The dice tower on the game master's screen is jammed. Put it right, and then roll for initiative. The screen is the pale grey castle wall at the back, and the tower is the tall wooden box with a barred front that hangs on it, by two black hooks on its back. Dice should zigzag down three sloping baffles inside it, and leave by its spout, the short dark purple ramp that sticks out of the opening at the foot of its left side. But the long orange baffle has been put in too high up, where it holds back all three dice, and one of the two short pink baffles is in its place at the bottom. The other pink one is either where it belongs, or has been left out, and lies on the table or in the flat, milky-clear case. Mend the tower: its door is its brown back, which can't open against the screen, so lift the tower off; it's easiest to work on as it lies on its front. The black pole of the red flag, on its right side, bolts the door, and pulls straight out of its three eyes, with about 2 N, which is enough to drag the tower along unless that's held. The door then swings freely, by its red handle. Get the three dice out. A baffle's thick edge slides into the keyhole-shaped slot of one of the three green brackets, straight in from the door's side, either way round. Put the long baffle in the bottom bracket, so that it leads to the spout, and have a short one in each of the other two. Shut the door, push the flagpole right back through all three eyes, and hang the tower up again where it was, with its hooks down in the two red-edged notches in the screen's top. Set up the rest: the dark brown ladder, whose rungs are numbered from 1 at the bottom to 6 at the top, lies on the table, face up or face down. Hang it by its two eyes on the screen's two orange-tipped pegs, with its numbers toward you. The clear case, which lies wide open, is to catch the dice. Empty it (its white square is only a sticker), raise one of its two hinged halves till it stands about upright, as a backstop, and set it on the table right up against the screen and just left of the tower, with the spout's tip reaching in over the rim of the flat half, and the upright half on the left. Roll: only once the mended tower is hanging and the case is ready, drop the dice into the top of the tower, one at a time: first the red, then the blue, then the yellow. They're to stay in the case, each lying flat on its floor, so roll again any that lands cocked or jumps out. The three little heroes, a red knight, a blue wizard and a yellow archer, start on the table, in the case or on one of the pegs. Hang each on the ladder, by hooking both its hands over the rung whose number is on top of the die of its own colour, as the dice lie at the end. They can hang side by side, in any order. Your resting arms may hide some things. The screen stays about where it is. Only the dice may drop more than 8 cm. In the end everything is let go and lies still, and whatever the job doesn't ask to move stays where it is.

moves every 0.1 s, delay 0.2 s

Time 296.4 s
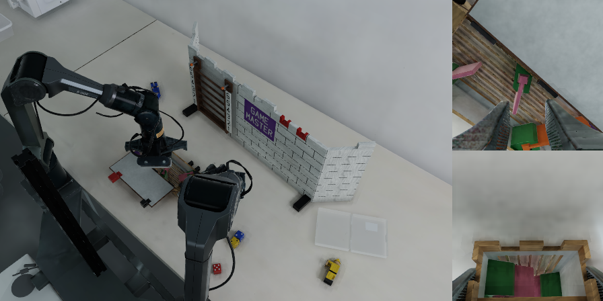C552 R476747405450574545434500425085 L454736417502600504401503485031

L471490486505443490500
L472490488504443488500
L473491492503444486500
L474492493502444484500
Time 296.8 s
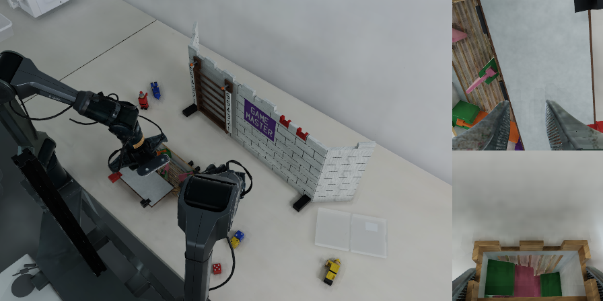C552 R476747405450574545434500425085 L444733411505599513430513430031

L474493496501444483500
L475494497500445481500
L477495499498446480500
L478496501496446479500
